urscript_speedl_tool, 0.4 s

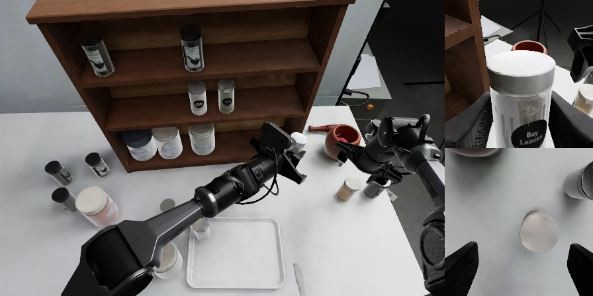R 351 627 369, 5 98 20, 78 8 -62, 74. L 171 560 394, 73 34 59, 64 -4 -77, 42. Camera 778, -2 81 58, 100 2 0

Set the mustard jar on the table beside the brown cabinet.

speedl(in_tool([-0.005, 0.029, 0.053, -0.01, -0.06, 0.11]), a=5) # right
rq_move(65) # right
speedl(in_tool([0.049, -0.096, -0.040, 0.47, 0.02, -0.09]), a=5) # left
rq_move(255) # left
